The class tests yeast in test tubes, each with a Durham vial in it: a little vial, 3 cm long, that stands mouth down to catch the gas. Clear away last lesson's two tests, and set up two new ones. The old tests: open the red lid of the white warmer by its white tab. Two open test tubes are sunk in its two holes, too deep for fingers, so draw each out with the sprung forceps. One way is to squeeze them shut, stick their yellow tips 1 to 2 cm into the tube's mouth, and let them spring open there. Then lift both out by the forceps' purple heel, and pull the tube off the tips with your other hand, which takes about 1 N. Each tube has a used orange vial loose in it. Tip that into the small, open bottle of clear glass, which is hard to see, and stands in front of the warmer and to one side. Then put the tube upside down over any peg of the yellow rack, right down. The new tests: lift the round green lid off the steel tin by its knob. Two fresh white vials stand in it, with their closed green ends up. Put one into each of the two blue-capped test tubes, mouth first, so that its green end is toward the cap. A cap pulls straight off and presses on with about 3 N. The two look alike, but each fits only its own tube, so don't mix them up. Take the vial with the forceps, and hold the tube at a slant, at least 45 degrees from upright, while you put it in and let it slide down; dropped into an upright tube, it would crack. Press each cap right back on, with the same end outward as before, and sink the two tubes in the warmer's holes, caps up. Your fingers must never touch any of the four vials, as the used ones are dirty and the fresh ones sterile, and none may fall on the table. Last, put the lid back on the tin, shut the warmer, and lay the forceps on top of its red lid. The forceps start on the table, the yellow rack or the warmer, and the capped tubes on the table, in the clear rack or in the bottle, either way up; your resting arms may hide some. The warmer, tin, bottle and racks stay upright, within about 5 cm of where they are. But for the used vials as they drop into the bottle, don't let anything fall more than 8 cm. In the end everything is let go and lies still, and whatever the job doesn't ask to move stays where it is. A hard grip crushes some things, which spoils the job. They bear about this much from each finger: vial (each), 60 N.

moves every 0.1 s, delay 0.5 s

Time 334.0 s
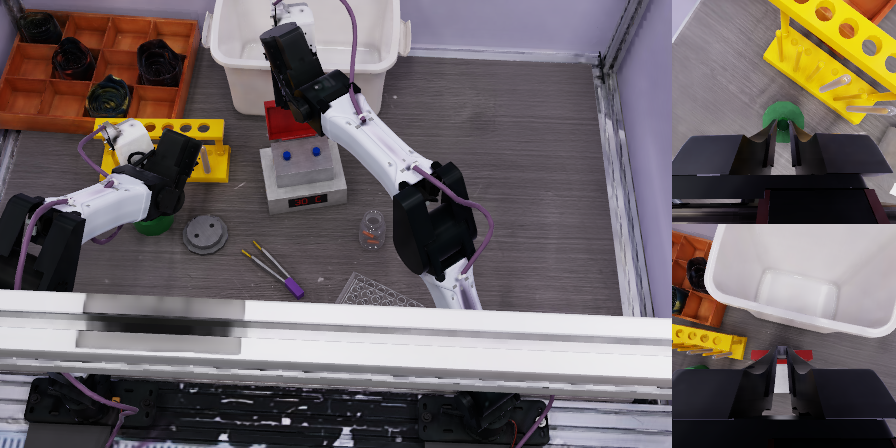C560 R484771473486557581598499518014 L421804437456567559581502558019

R501501499
R501501497
R502501497
R502501497
R502500497
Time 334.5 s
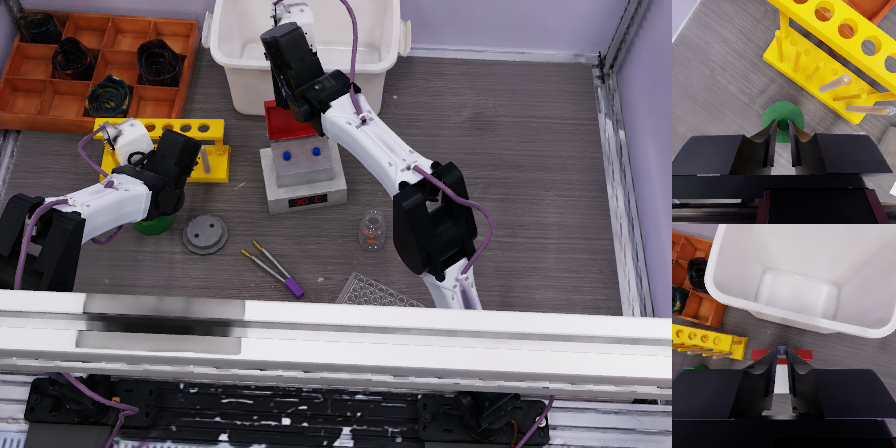C560 R484771473486557581598499518014 L421804437456567559581502558019

R502500496
R502500496
R502501497
R502501497
R502501497
R502501497
R502501497
R502501497
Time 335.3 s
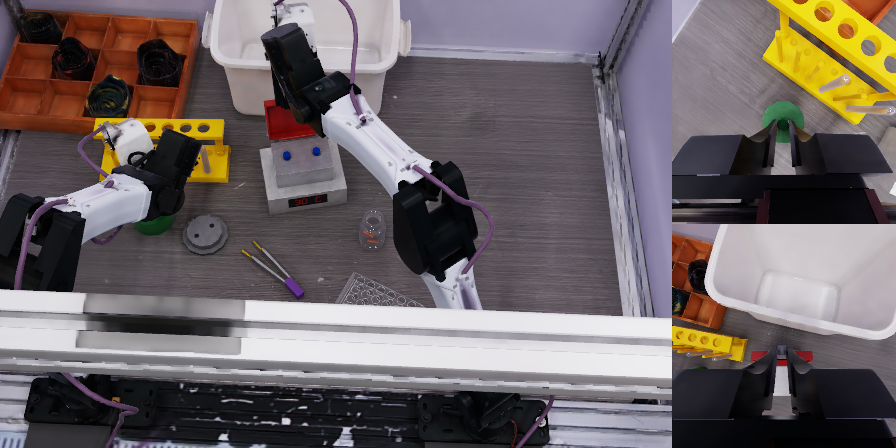C560 R484771474486556582598499518014 L421804437456567559581502558019

R501499493 L500496500
R500498488500500499500 L500492499
R501496480503500500500 L503479497500501500490
R503494473505500500500 L506467494500503500490
R503495470507500500500 L513457487500508500490
R503496473509501500500 L521449483502512499490
R501495485509502501500 L521455485503511498490
R500496488510502501500 L526464480502514499490
R500496488511502502500 L528473475501516500490
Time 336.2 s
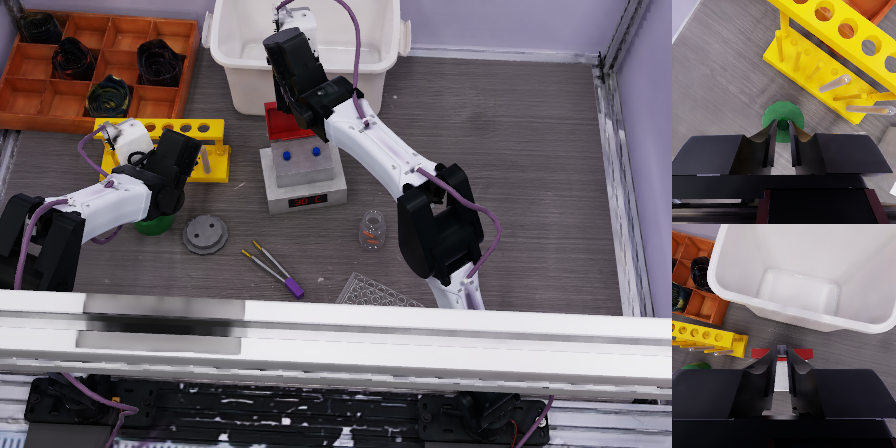C560 R485770470485556582598500518014 L420803436456568559582503558019

R500496490510502501500 L525479477501515500490
R500498488510502501500 L526488473501516500490
R500497490512502502500 L524501470500516500490
R500496492512502502500 L520508472499514501490
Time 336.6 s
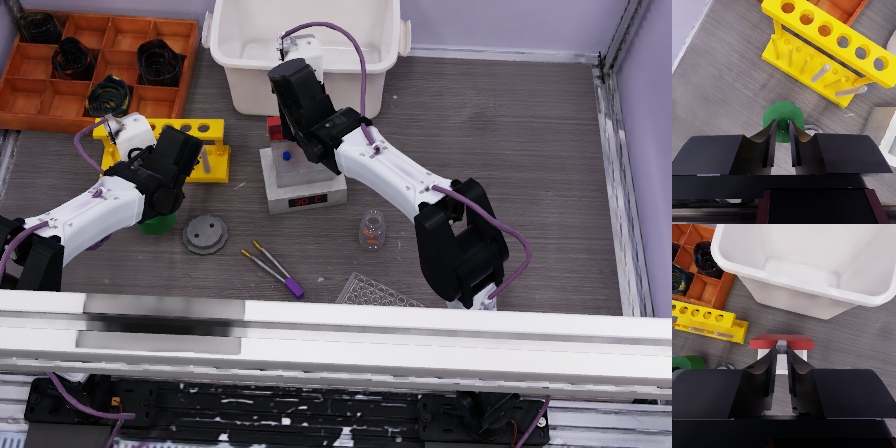C560 R487771459484554583598499520014 L425794432462568563586502551019

R499498491512502502500 L519506478500513500490
R499496494514503503500 L515501487502509499490
R499502492515503503500 L511497494504506498490
R500506491515503503500 L509493498504504497490
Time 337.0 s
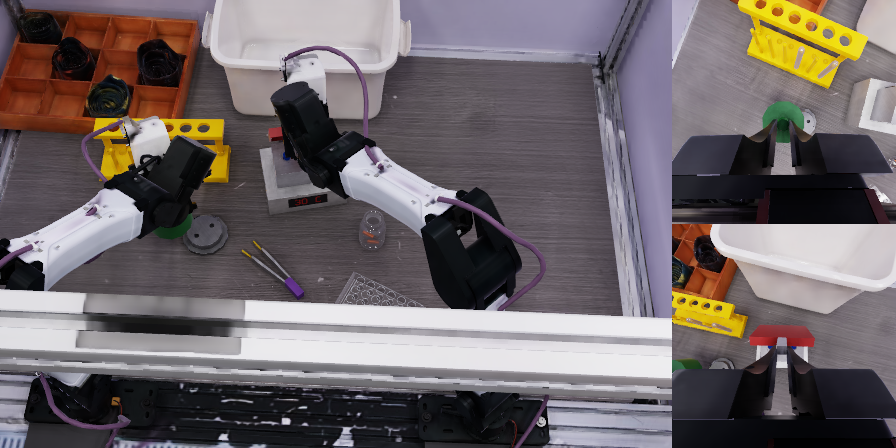C560 R488774452483550585598499520014 L433789426472567568593501537019

R499504495517503504500 L508491501504503497490
R498501500517503504500 L507489502504502497490
R497495503516503504500 L507490501504502497490
R497495505514503503500 L506490501504501497490
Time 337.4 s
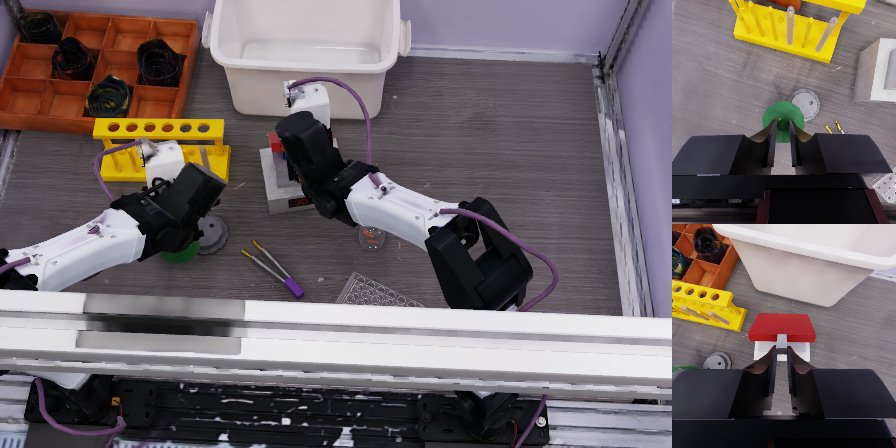C560 R490780446483547587598499520014 L436794418478570568596505526019

R497498505512503501500 L505491501504501498490
R497500505511504501500 L503494501
R497502505510504500500 L501498501
R497503505509503500500
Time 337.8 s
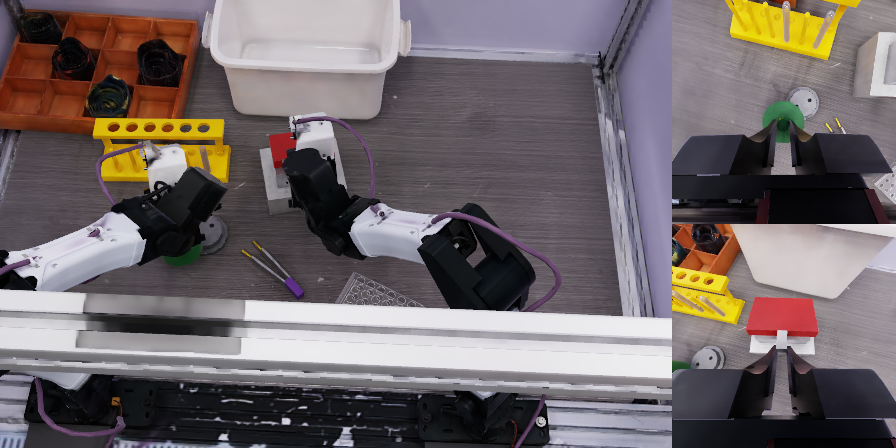C560 R490788441481540590598500521014 L437795418479569569597505524019

R497502506507503500500
R497504506507503500500
R497505506506502500500
R497507506507502500500
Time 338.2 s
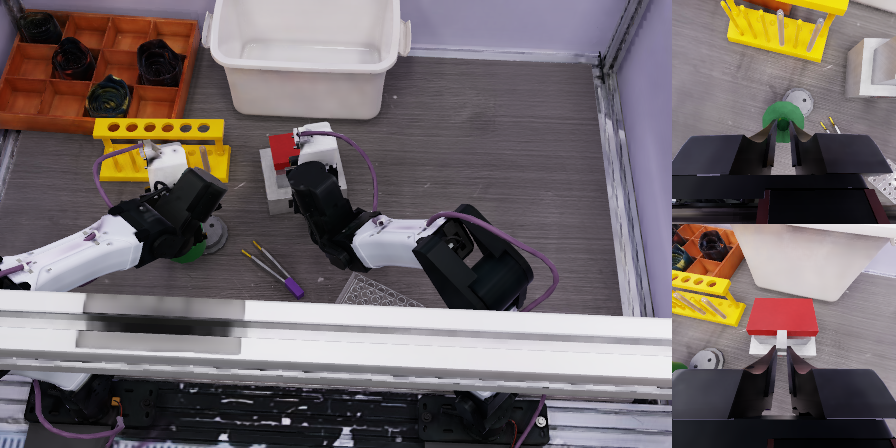C560 R491789441481533592598500520014 L439792418482568571597501523019

R496505507506502500500
R496503507505502500500
R497501507504502500526
R496499507504502501526
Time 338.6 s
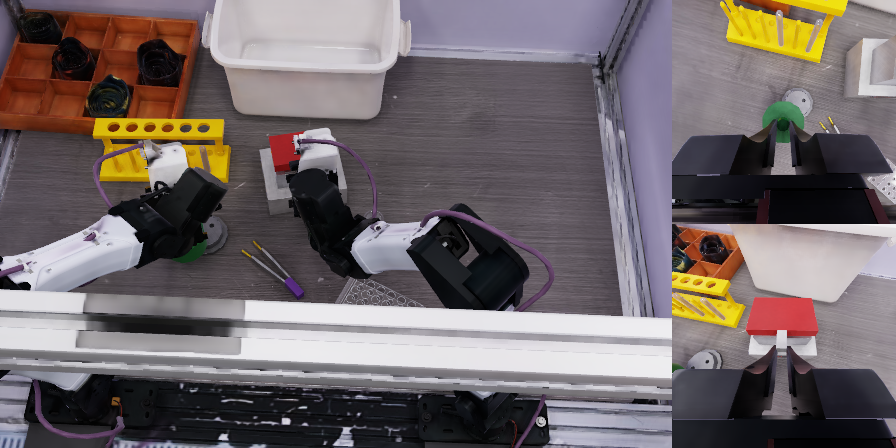C560 R491790440481530593598500520014 L439792418482568571597501523019

R496498507504502501520
R496498507504502501500
R495496507505501501500
R495491506505501502500
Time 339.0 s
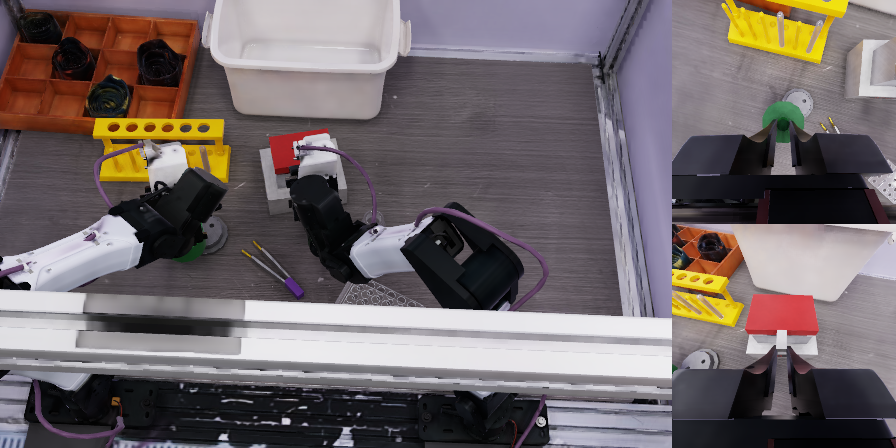C560 R491792440482529594598499520017 L439792418482567572597502523019

R494487505505500503500
R494487504504500503500
R495490503503499502500
R495493502
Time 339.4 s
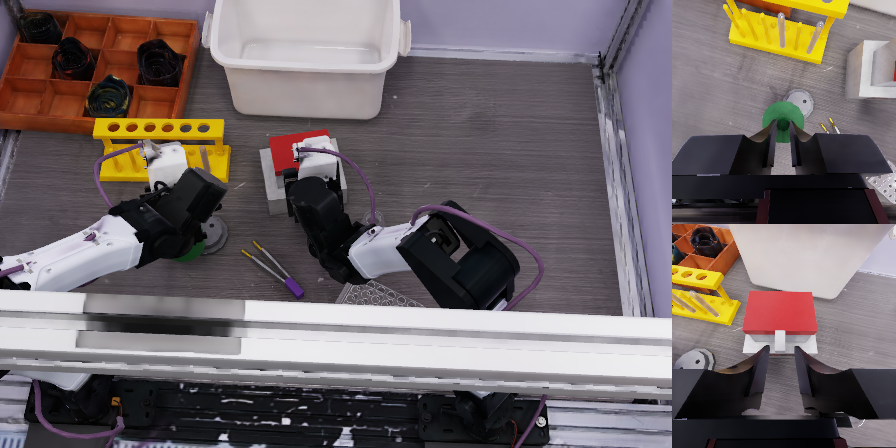C560 R491795441483530594598497518039 L439792418481567572597502523019

R496496501
R497498500
hold
hold
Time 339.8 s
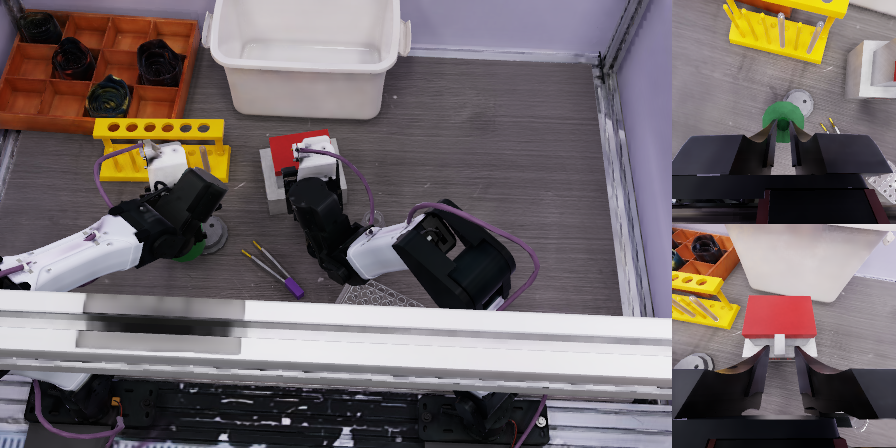C560 R491794442484526595599498517039 L439792418481567572597502523019

hold
hold
R501499496 L501500502
R501496493 L502500505
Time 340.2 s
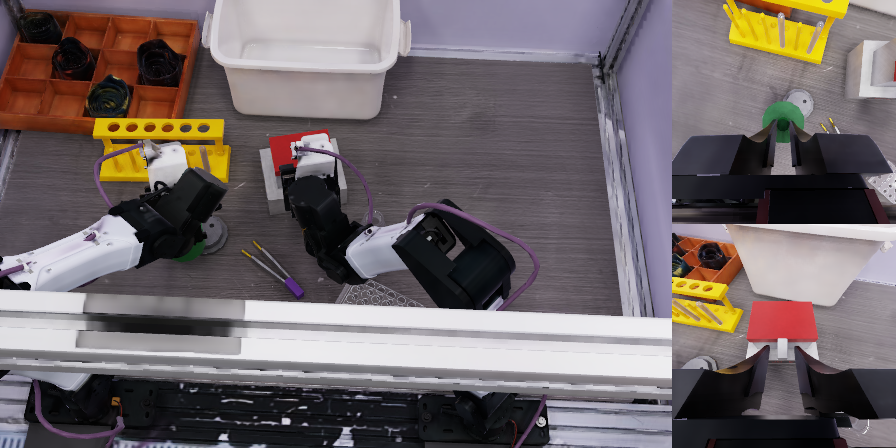C560 R490792442483524596598499517039 L439792418481567572597502523019

R503490485 L505500510500500499490
R505485477 L508499514501500498490
R508482475 L512497518502500496490
R511486476 L514493522504500495490
R513497484497503498500 L516490525504500495490
R514508489496503497500 L517489526505500494490
R513513492495503497500 L514488522504501495490
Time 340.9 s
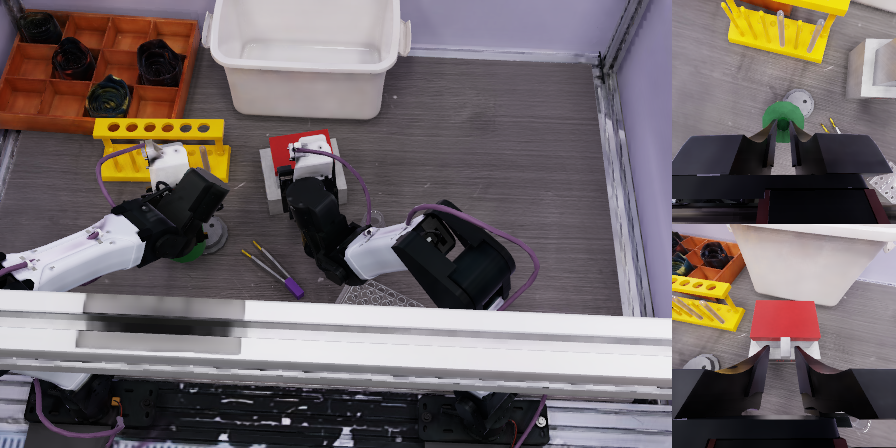C560 R489791441482524595598499519039 L439793419481568571597503523019

R512512493496502498500 L511492518503501495490
R511510493497502498500 L509494515503501496490
R511509494497502499500 L509494514502501496490
R509507495498502499500 L508497512502501496490
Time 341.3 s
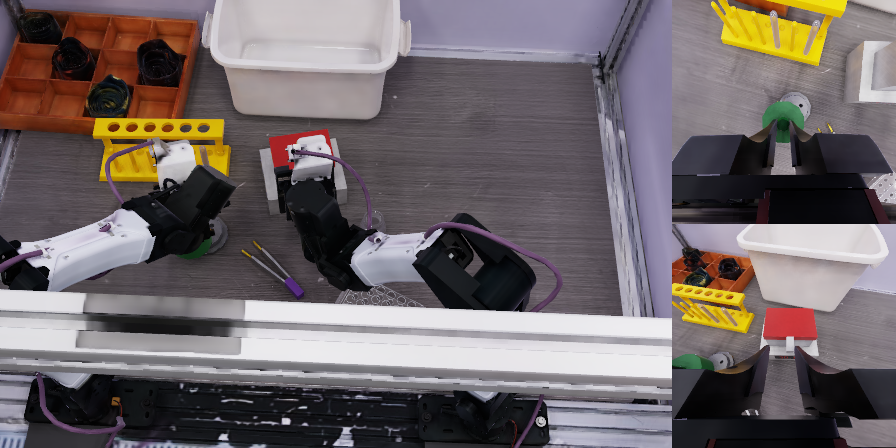C560 R488783436480521596598500520039 L441795422481567572597502524019

R506502497 L506498510501501496490
R503499499 L506500509501501497490
R501498500 L504503507
L503505505
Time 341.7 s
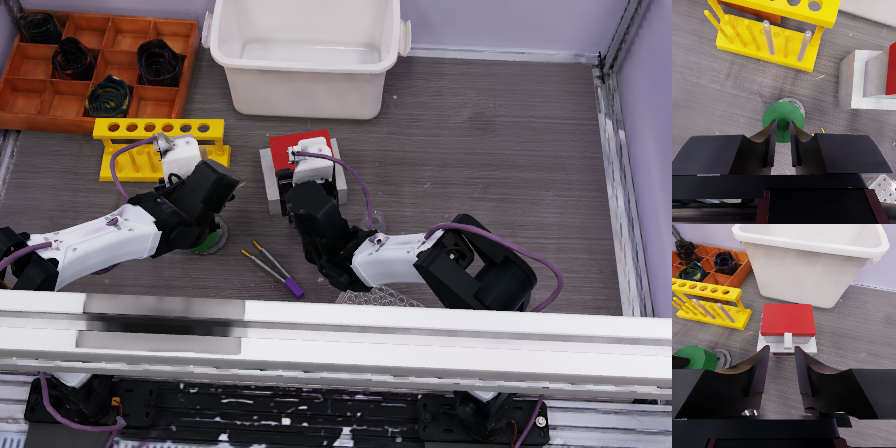C560 R489785435481524595598499519039 L443796425482566573597500524019

L502504504
L501503503
L500503502
L500503501
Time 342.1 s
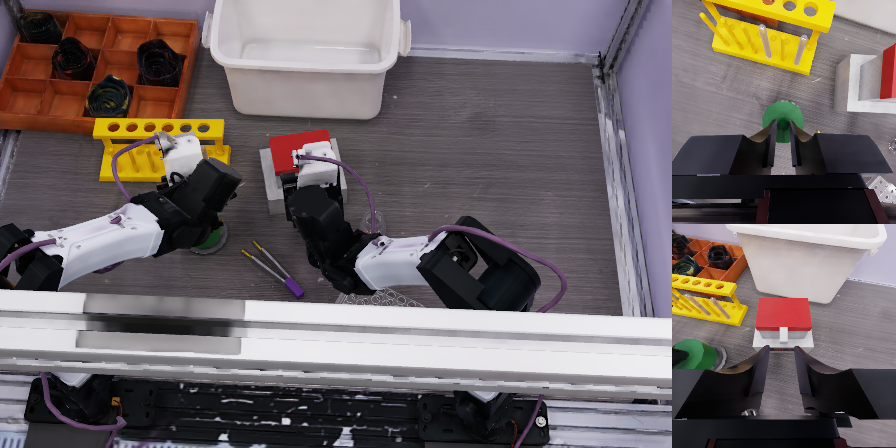C560 R491786434483525595598498518039 L444796427483565574597498524019

L500503501
L500503501
L501503500
hold
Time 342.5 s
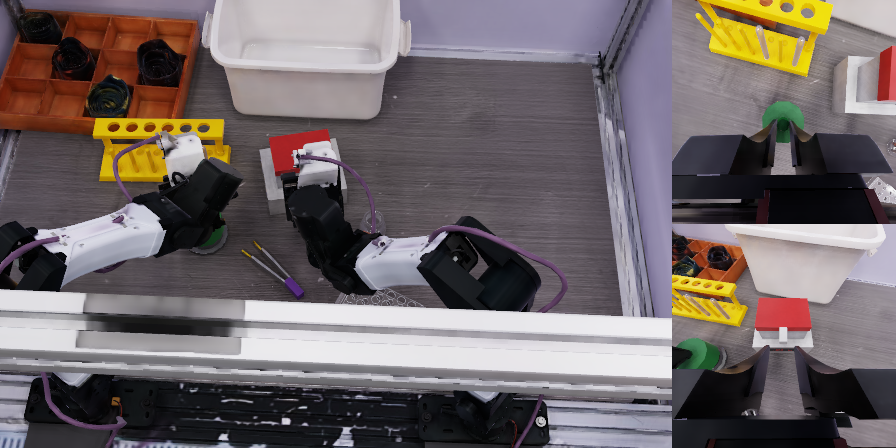C560 R491786434483525595598499518039 L445796428483564575597497524019

hold
hold
hold
hold
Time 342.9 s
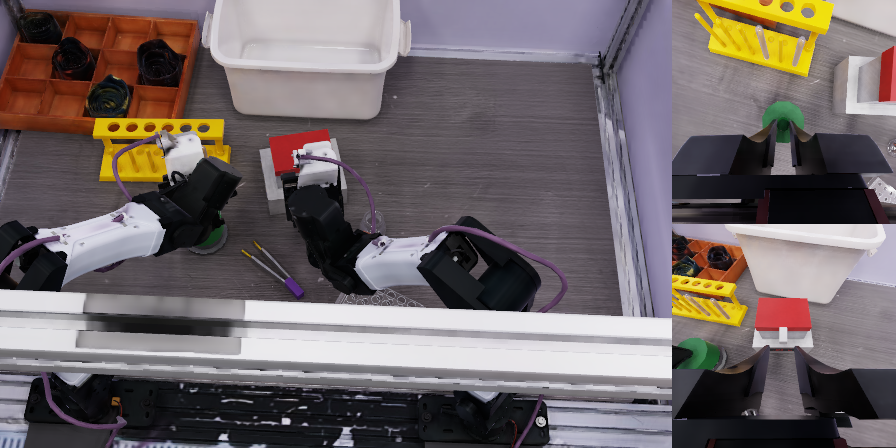C560 R491786434483525595598499518039 L445797428483565574597497524019

hold
hold
L500501500
L500503501
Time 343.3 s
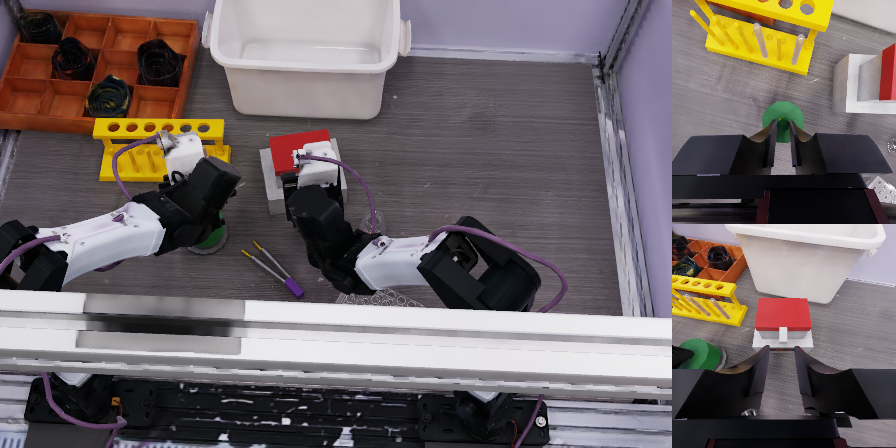C560 R491786434483525595598499518039 L445797428484565574597497523019

L500505501499500501490
L500507501498500502490
L501507501498500502490
L501507502498500502490
L502506503498500502490
L501503502
L501501502
L501500502
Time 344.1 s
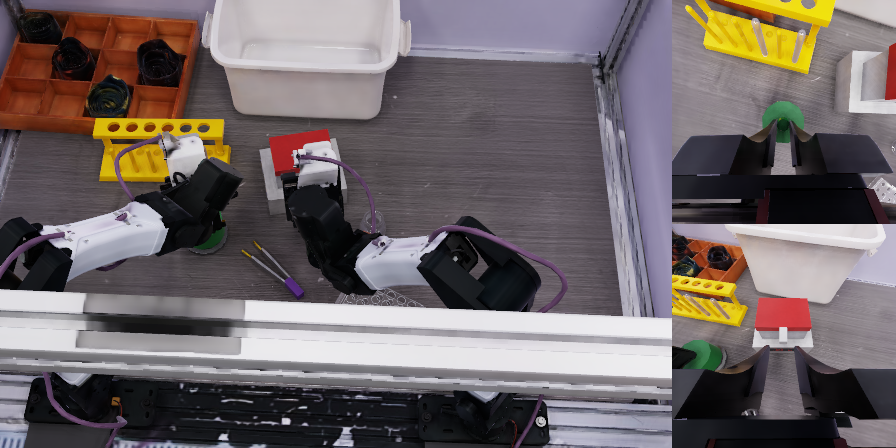C560 R491786434483525595598499518039 L445799428484566573597499523019

L501500502
L501500502
L501500502
hold
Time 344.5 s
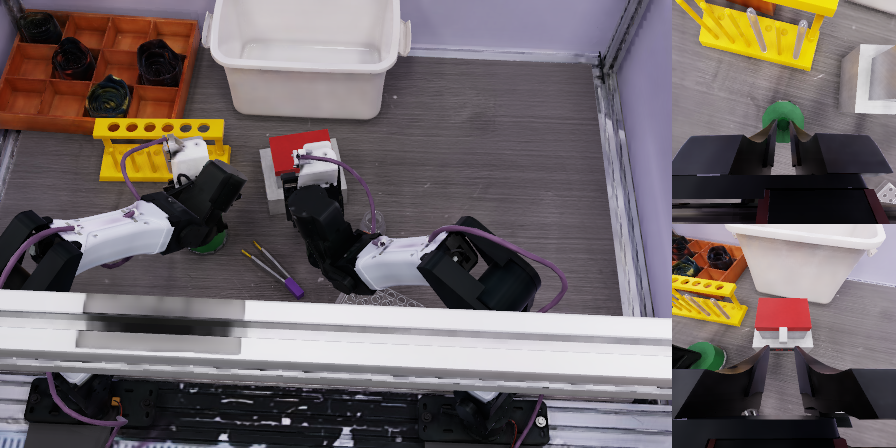C560 R491786434483525595598499518039 L445802428483567572597500523019

hold
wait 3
R506502492498498499500 L499500500499499501525
R512504483496496498500 L499500499499499501525
R526510460492490494509 L499500499499499500523
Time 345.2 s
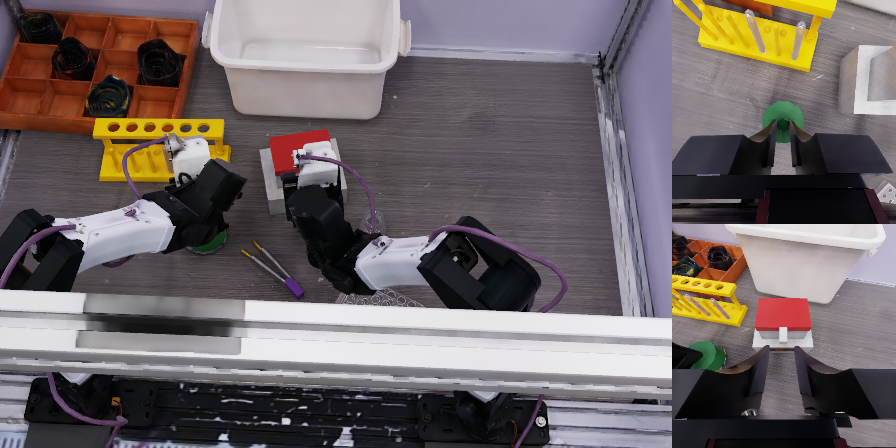C560 R491786434483525595598499518039 L446802429483567572597501523019

R536517441487485491509 L500495500
R535524428481479488506 L502489499
R528530423476474485500 L504486496502500498500
R501539433471470482500 L503474492
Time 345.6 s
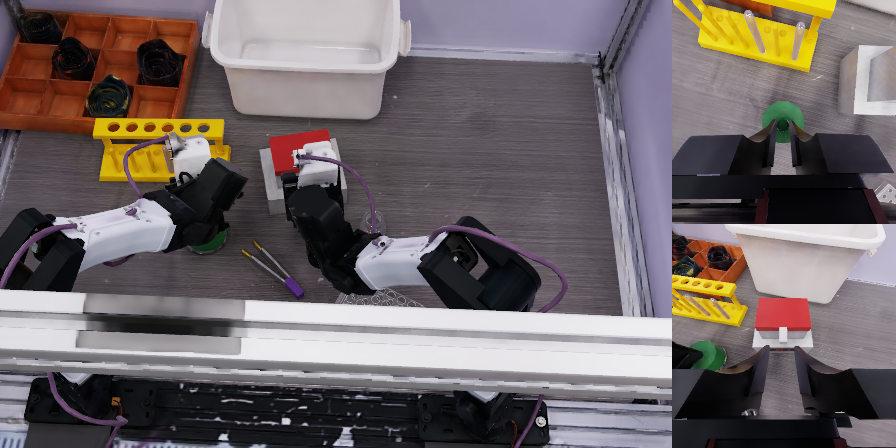C560 R492786434483525595598498518039 L446802429482568571597502523030

R481549442466468478500 L502462487502499498500
R454552463464469477500 L491454493503494498500
R435540481465471481500 L479453498503490498500
R440531495473478488500 L461472506501484500500
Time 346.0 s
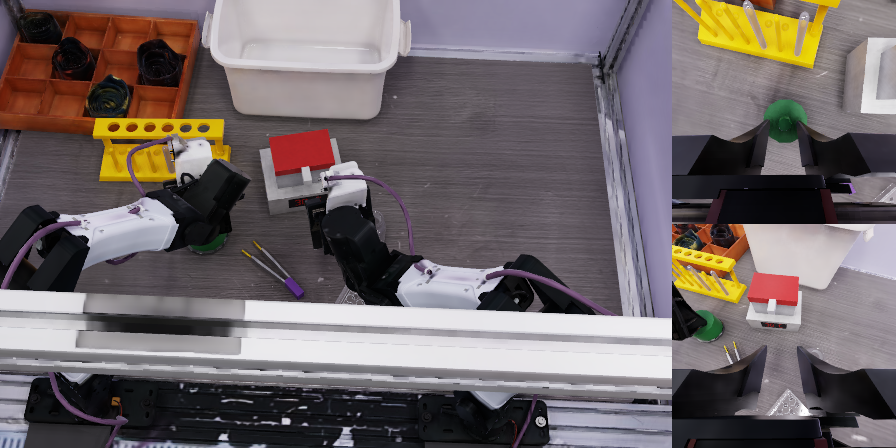C560 R502785419474533591596497529047 L445803428481569570597504523042

R453528500480484492500 L448490511500480502500
R478528496486490495500 L454504510500483502500
R490524495491493496500 L468509507501488502500
R496515496494496498500 L485509503501494502500
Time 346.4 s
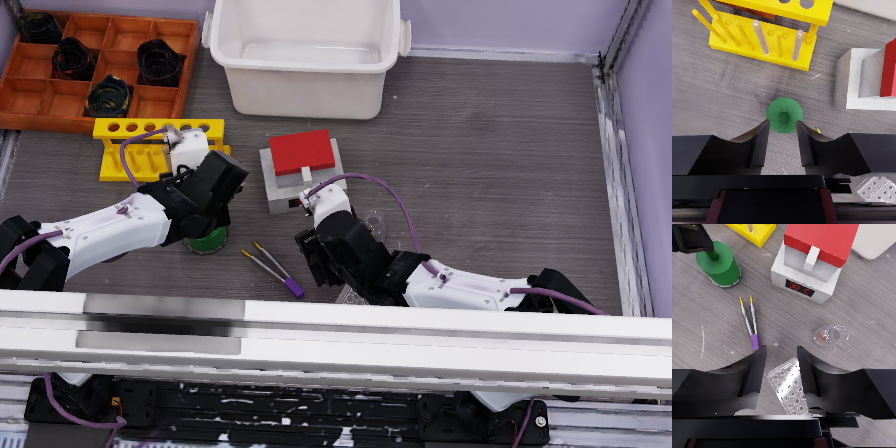C560 R496794406460561568583493555047 L446794427482569570597501524042

R497508498497497499500 L492508501501496502500
R498506499497498499500 L495508500501497502500
R498505500498498499500 L495507499501497502500
R498505500 L495506499502497501500
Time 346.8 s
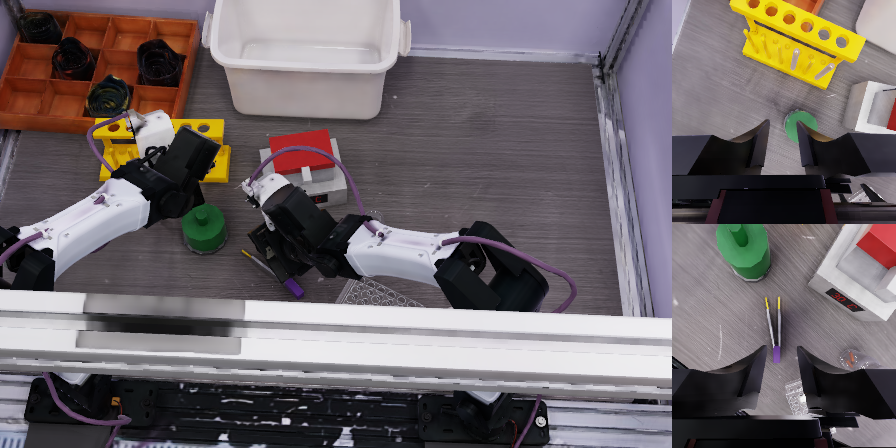C560 R481801407457575550574498567047 L433789430471569566592501540042

R498505500 L495506500502498501500
R499504500 L496505499
R500503500 L497502500
L499499501
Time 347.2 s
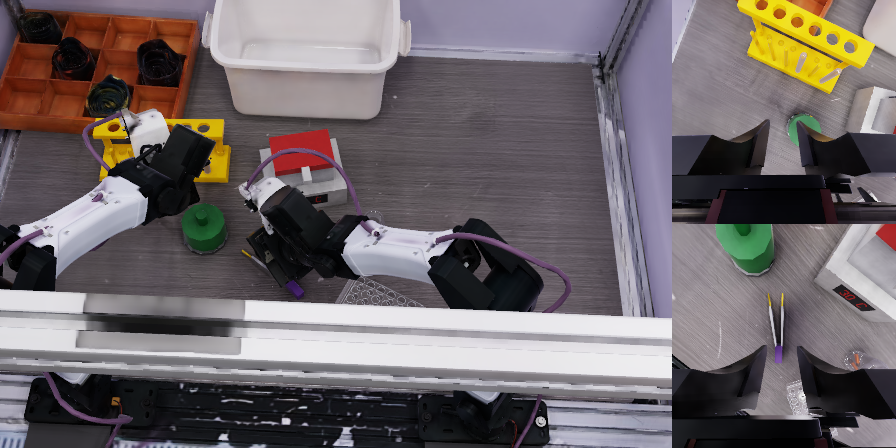C560 R481803407457576548573498568047 L431790431469569565591501542043

hold
hold
hold
hold
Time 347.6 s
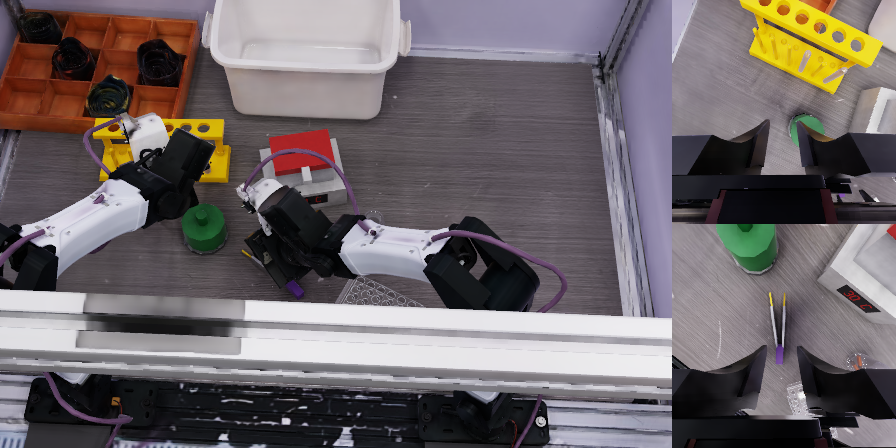C560 R480804406457577546572499569047 L430792430468569565590502543043

R499503501
R497506502500499500500
R493513504
R490515506500497501500
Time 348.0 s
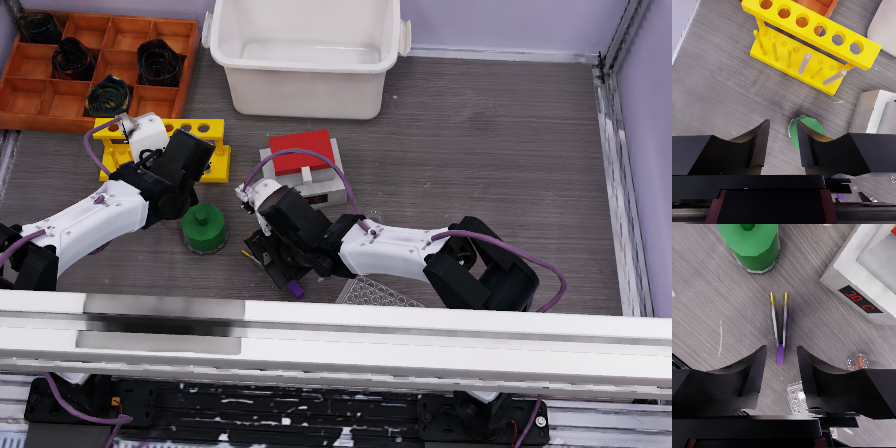C560 R480804406457578546572499570047 L430792431467568566590502543043

R489511507501497502500
R488507508502498503500
R488503510503499504500
R488502511504499505500
R489503510503499504500
R491504509503500504500
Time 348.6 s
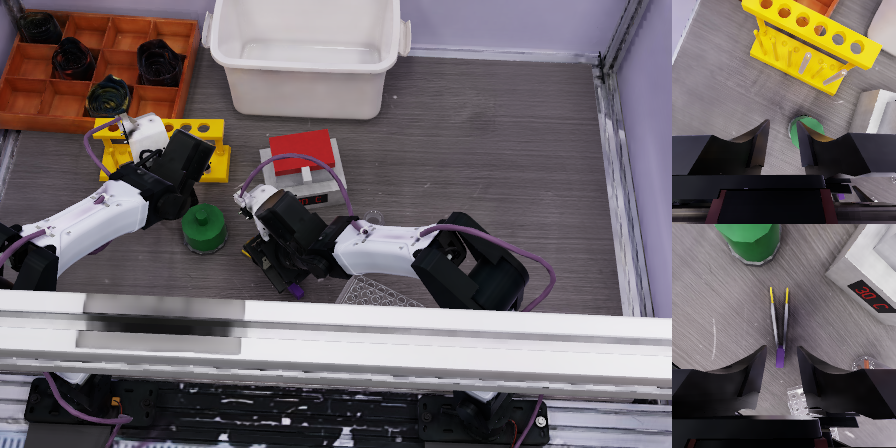C560 R480810406459580543571498571047 L430792431467568566590502543043

R492504508503500503500
R492503508503500503500
R493501507503500503500
R494499507502500503500
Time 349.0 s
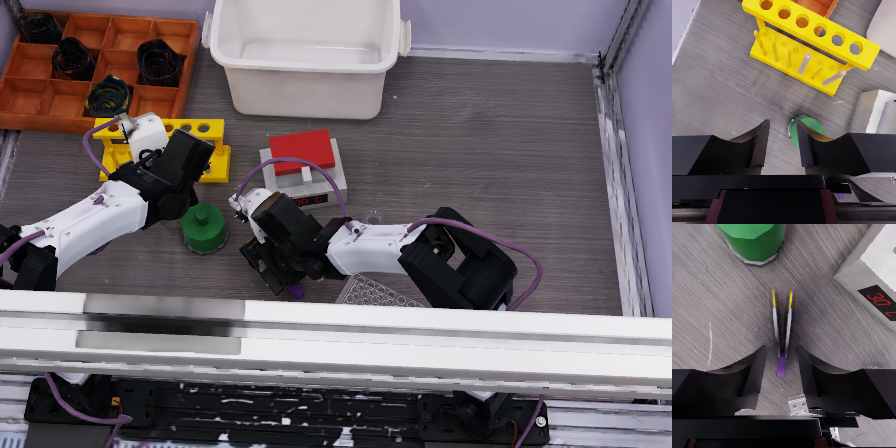C560 R478813407458580542569499572047 L430792431467568566590501543043

R494497506502500503500
R495496506502500503500
R495496505502501503500
R496497505502501503500
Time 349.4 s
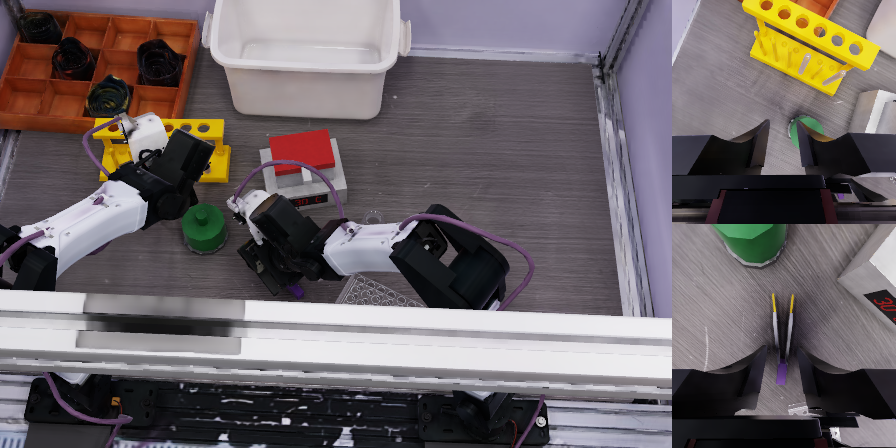C560 R477815408457580542569499572047 L430791431467568566590501544043

R496496505502501503500
R497497504502501503500
R498498503501500502460
R499500501501500501460
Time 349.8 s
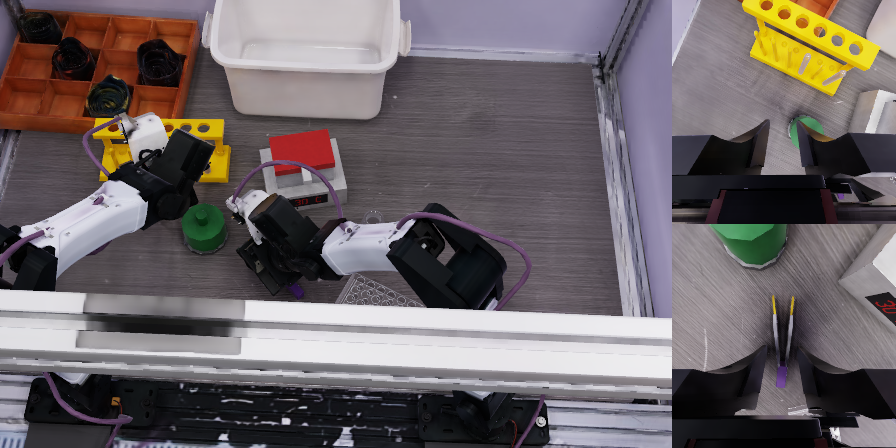C560 R476816408457580542569499573047 L430791431467568566590501544043

R501501499500500500465
R501502498500500500488
R502502498500500499488
R502502498500500499488
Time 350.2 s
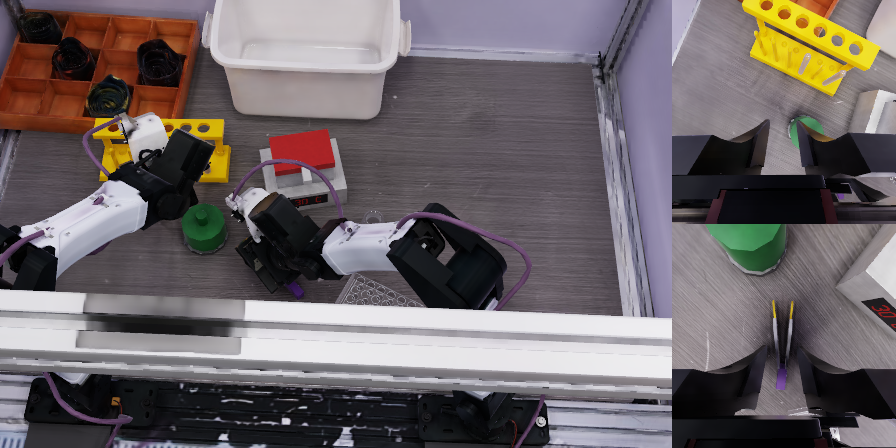C560 R475815409455578544569499572041 L430791431467568566590501544043

R502502498
R502502498
R503502499
R503502499
